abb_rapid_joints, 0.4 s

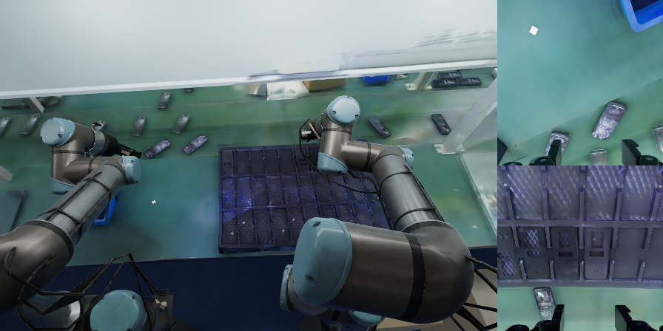R joints 75 -96 126 -145 -83 -14, 524 -277 204, 44 0 -90, -1 100 0, 52. L joints 89 -90 125 -151 -105 27, 524 365 183, 42 -26 -87, 51 86 -1, 61. Camera -120 -21 1028, 55 -2 -83, -6 -100 -2
T_ROB_R: MoveAbsJ [75.2,-96.2,125.6,-144.8,-83.4,-14.3], vmax, fine, tool0;
T_ROB_R: g_MoveTo 52.2;
T_ROB_L: MoveAbsJ [89.5,-90.3,125.0,-150.7,-104.7,26.6], vmax, fine, tool0;
T_ROB_L: g_MoveTo 60.6;

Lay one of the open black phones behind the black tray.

T_ROB_R: MoveAbsJ [77.1,-91.7,125.3,-148.4,-84.3,-12.1], vmax, fine, tool0;
T_ROB_R: g_MoveTo 51.9;
T_ROB_L: MoveAbsJ [90.4,-83.9,122.8,-154.2,-106.5,30.5], vmax, fine, tool0;
